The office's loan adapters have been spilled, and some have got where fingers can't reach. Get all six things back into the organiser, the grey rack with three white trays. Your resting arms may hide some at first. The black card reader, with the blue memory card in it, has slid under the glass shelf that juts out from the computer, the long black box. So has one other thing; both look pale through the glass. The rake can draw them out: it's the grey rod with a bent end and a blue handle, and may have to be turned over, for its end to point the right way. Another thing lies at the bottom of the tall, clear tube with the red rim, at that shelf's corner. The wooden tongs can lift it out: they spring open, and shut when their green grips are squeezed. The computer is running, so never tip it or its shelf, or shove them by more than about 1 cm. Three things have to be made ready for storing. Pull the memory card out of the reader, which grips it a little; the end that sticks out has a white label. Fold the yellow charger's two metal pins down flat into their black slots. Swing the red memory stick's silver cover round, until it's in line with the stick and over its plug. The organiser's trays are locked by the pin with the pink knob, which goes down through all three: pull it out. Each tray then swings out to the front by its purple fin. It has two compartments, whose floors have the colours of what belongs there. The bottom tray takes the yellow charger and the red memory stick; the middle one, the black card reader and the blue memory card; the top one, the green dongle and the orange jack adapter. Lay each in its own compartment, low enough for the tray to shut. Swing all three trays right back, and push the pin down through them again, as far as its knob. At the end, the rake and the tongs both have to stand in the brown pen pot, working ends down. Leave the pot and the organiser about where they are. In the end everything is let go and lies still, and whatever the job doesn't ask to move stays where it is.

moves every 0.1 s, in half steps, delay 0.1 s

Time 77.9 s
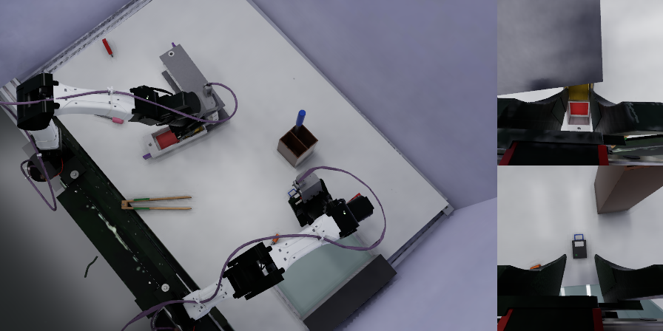C576 R535826303458570558581500558058 L454827359542588522546500411044

hold
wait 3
L500490496
L499480498
L499444498
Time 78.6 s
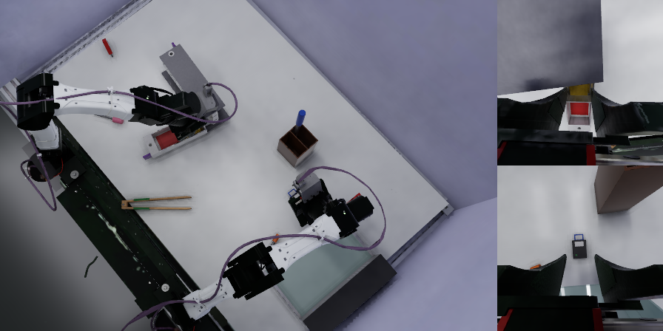C576 R535826303458570558581500558058 L453827359542588522546500411047

L502408499
L482416517502498496492
L454442536502494496492
L422472553502492499494
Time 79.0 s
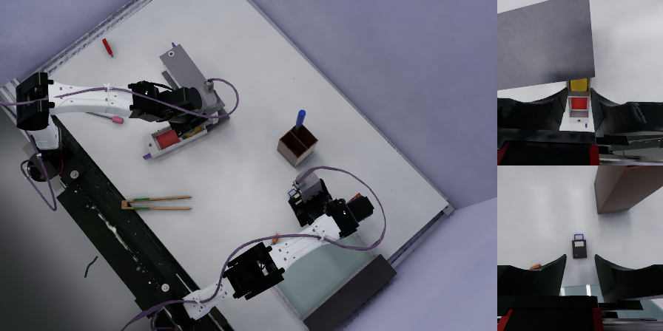C576 R535826303458570558581500558058 L454820359542588521546499411043

L430482546501494502500
L435486547502496499492
L438486545502498496492
L426490552502498496494
